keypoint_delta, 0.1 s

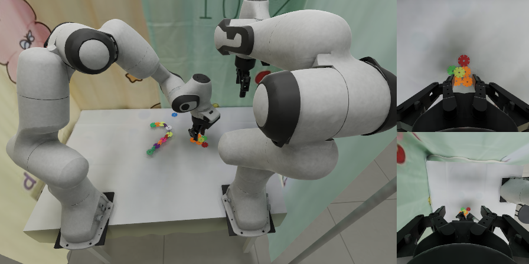R 170 554 745, -1 100 0, 4 0 -100, 85. L 2 817 726, -3 100 0, -63 -2 -77, 42. Camera 863, 0 74 67, 100 0 0

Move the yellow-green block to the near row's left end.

L508522506502500499505499497
